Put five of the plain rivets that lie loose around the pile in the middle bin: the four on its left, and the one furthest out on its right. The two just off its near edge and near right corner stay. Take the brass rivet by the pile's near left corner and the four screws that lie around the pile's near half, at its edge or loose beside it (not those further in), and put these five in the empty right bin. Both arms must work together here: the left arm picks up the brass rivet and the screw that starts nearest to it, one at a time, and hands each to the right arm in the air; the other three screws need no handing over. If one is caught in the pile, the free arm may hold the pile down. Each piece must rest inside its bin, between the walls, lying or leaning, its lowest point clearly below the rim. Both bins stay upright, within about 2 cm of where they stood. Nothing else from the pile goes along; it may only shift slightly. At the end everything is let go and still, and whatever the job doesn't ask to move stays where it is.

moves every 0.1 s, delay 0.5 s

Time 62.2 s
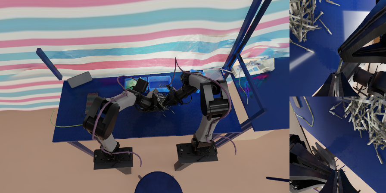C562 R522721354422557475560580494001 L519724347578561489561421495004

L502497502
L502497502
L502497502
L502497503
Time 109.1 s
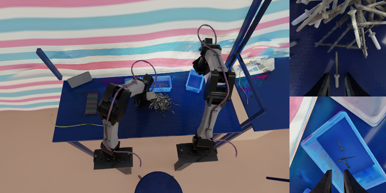C562 R578718407503598519557514419013 L489745364500600498547498412017

L500497500
L500496500
L500496500
L499498499500500500482
L499499499499500500482
L499500499499500501495
L499501498
L499500499
L499499499
L499495500
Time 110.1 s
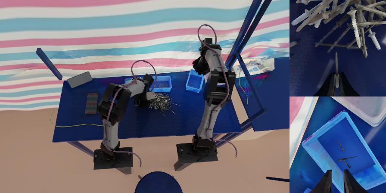C562 R578718407503598520558515420013 L489745364500600498547498412004

L500490500500500500497
L500482500
L499473500
L501462502
L502453505
L503449506
L503451504
L502460501
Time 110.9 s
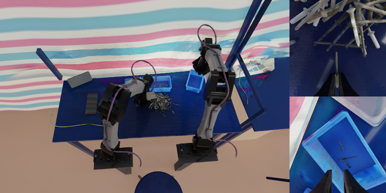C562 R578718407503598520558515420013 L489744363499600497548497412004

L500467499
L499475498
L499480498
L499483499
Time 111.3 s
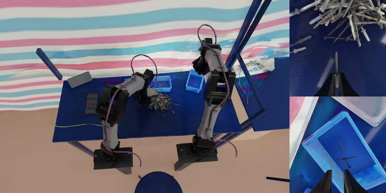C562 R578718407503598520558515420013 L490735365500600498548498412004

L500484500
L500484501
L501484502503500499497
L501484502503500499497
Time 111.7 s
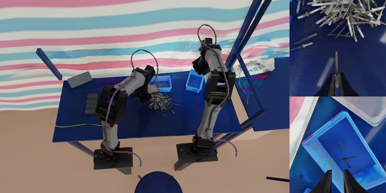C562 R578718407503598520558515420013 L491729366499600496547497412004

L501484502503500499497
L500484503503500499497
L500484503503500498497
L500485503503500498497
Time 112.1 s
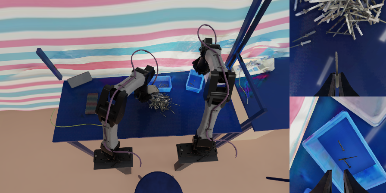C562 R578718407503598520558515420013 L490729365499600495547496412004

L500487502
L500488502
L500489502
L500489502
L500489502
L500489503
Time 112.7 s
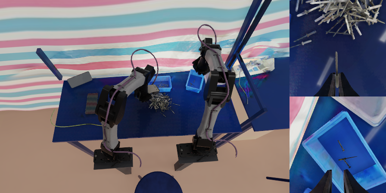C562 R578718407503598520558515420013 L491728365499600496547497412004

L500489503
L500490503
L500492502
L499492502
L500493502
L500494502
L500495501
L499496502
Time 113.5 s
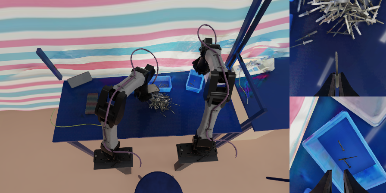C562 R578718407503598520558515420013 L491727365499600496547497412004

L502496505502502499497
L504495509503503499497
L511495519506508498497
L516496528508512497497
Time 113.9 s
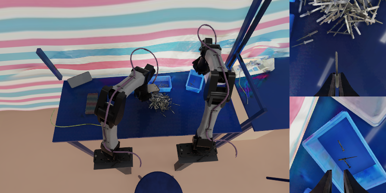C562 R578718407503598520558515420013 L491726365500600497547497412004

L521499536509516497497
L525505541510519498497
L520508533508516499497
L521507534508517499497
L522505537509518499497
L520505534509516499497
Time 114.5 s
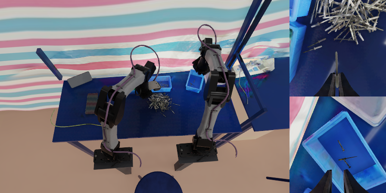C562 R578718407503598520558515420013 L494723370503600503543501410004

L521507535509517498497
L523508536510518498497
L520508532508516498497
L520513532509516498497
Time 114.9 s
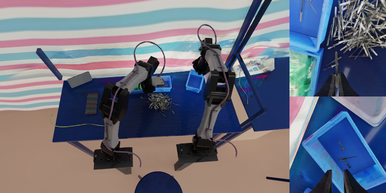C562 R578718407503598520558515420013 L500722381506599510529508405004

L520517531509516497497
R496501496499499501500 L519531530507513498497
R492502492 L516542526505509498497
R491502491 L512538519503505499497
